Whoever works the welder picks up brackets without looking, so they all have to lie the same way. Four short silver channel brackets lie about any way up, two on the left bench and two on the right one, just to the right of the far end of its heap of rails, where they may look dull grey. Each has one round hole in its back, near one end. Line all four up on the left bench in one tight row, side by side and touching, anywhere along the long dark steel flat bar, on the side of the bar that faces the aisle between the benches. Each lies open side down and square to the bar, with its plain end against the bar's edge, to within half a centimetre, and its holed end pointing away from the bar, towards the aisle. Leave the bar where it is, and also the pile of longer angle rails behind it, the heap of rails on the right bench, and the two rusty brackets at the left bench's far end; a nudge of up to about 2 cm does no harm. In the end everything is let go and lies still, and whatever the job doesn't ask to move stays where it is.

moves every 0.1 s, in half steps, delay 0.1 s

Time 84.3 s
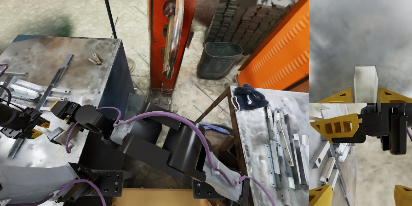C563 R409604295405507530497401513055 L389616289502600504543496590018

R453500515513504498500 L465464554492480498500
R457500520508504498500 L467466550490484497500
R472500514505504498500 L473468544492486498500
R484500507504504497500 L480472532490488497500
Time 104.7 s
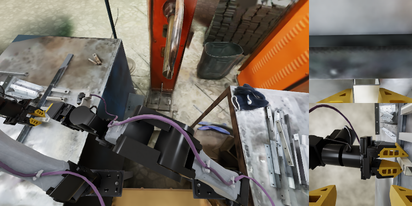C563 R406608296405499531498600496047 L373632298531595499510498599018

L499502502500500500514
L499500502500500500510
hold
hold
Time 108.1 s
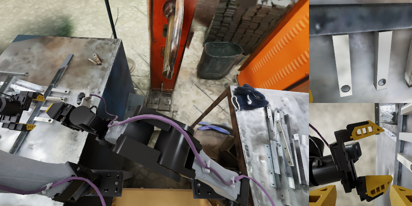C563 R406608296405499531498600496047 L377619302504597525511475596093

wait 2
L500520500
L502536501
L502550505
L498556512
L495548529
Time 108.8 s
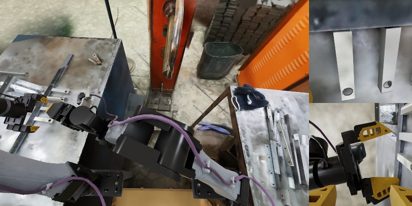C563 R406608296405499531498600496047 L379623302504597525511475596093

L496544541
L497532551
L494520556
L487510561
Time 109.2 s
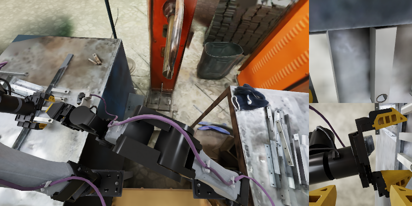C563 R406608296405499531498600496047 L381628307506597524512475596093

L485504565
L487506561
L490508559
L491510557
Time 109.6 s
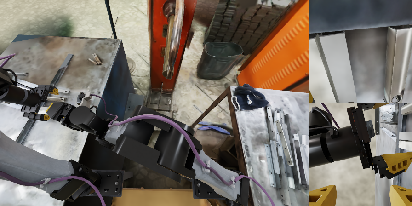C563 R406608296405499531498600496047 L382627317505596526512473596093

L492510555
L491510552
L493512546
L492512530
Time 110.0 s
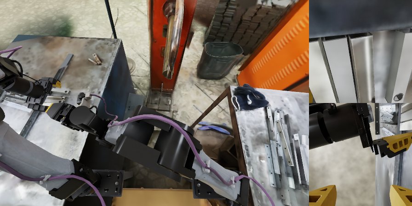C563 R406608296405499531498600496047 L382627326504596528512472595093

L495514522494496499500
L494514519494496499500
L492514518494498499500
L492516510491498500500
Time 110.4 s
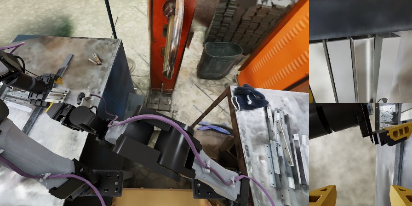C563 R406608296405499531498600496047 L382627330504596529511471595093

L492516498487498499500
L493520492481498501500
L492522489476498503500
L494526490470500501500
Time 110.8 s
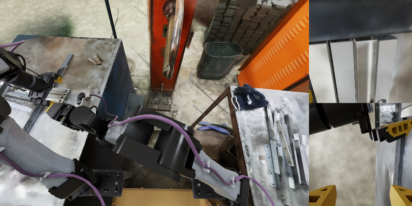C563 R406608296405499531498600496047 L382627330503597525511475596093

L495526488467500502500
L494528485466498504500
L496526482467498502500
L496524482470498501500
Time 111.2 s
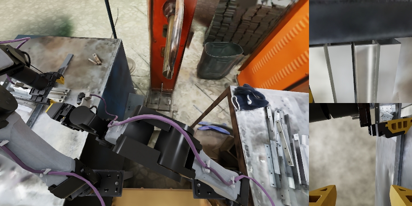C563 R406608296405499531498600496047 L382629331502599515512485598093

L494522483474498502500
L496520482479498500500
L496518482484498500500
L496518486487498499500
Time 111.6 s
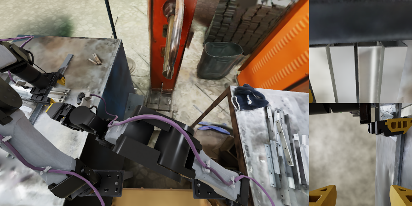C563 R406608296405499531498600496047 L382629331501600509511491599093

L495518488488498500500
L496516491491500500500
L499510493493500501500
hold
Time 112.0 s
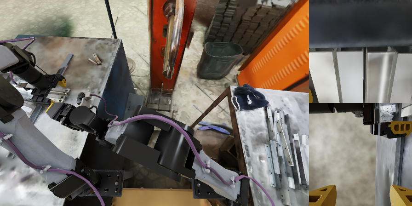C563 R406608296405499531498600496047 L381632329501600504511496599093

hold
hold
hold
L501500498501500498495
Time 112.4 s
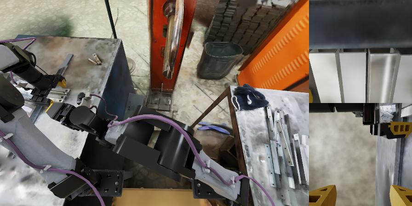C563 R406608296405499531498600496047 L381631329501600503511497599093

L499500497501500498495
L499500497501500498495
L499500497501500498495
L499500497501500498495
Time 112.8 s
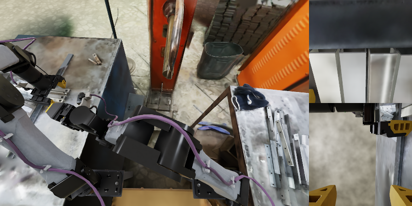C563 R406608296405499531498600496047 L381631329501600503511497599085

L499500497501500498495
L499500497501500498495
L499500497501500498495
L501500498501500498495
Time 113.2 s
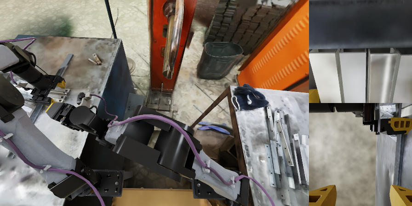C563 R406608296405499531498600496047 L381631329501600503511497599078

L503500499501500498495
L503500499501500498495
L503500499500500500495
L501500498500500500495
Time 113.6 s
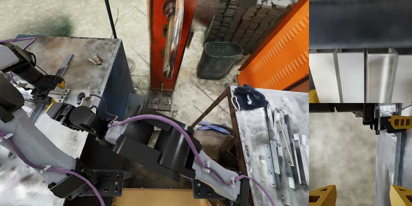C563 R406608296405499531498600496047 L381631329501600503511497599074

L501500498500500500495
L498502499500500500508
L496502500
L496502500
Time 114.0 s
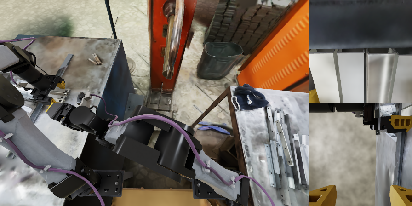C563 R406608296405499531498600496047 L381631329501600503511497599074

L496502500
L496502500
L496502500
L496502500
L496502500
L496502500
L496502500
L496502500
L496502500
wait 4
L497502501500500500519
L497502501500500500519
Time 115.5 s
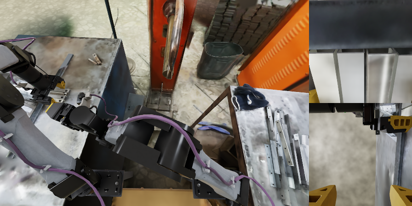C563 R406608296405499531498600496047 L381632329501600503511497599081

L499500502502500501512
L503498502
L505498503
L505498503
L505492503
L503482502
L503470502
L503456502
L506430501
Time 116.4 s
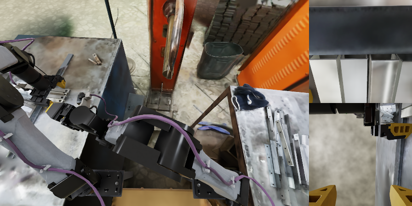C563 R406608296405499531498600496047 L380631329502600503511497599092

L509408500
L513396498
L517392494
L517408491
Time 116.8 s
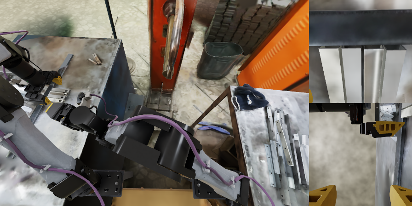C563 R406608296405499531498600496047 L379624330502600503511497599092

L515426490
L514444492
L513452493
L511452497
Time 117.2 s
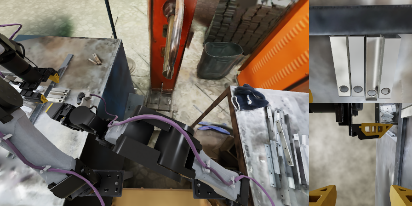C563 R406608296405499531498600496047 L380620328503600501511498599092

L506456501
L504468505
L504488505
L506504501
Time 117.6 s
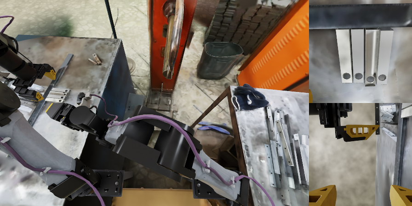C563 R406608296405499531498600496047 L381613329501600504511496599092

L504508500
L501508498
L501508498
L501508498
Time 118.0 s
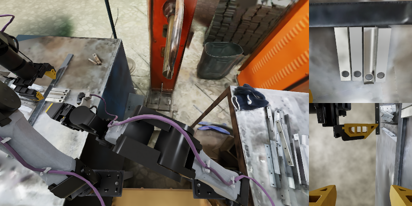C563 R406608296405499531498600496047 L381613329501600504511496599092

L501508498
L501508498
L501508498
L501508498
L501508498
L500506500
L499504502
L499504502
L499504502
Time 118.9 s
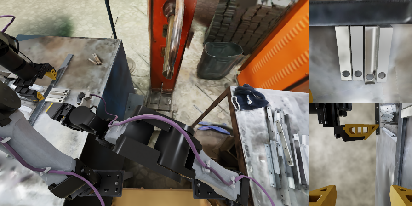C563 R406608296405499531498600496047 L381614328501600504511496599092

L499504502
L497504501
L497504501
L499504502
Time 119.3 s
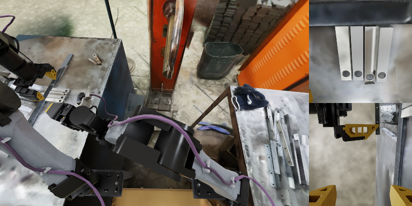C563 R406608296405499531498600496047 L381614328501600504511496599092

L499504502
hold
L497504501
hold
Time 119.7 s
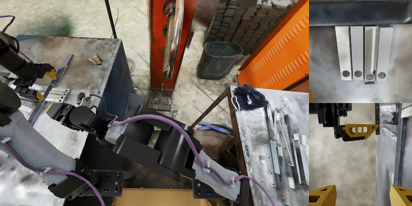C563 R406608296405499531498600496047 L381614328501600504511496599092

hold
hold
hold
hold
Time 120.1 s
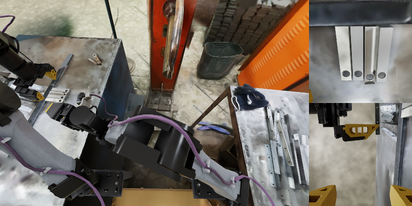C563 R406608296405499531498600496047 L381614328501600504511496599092

done
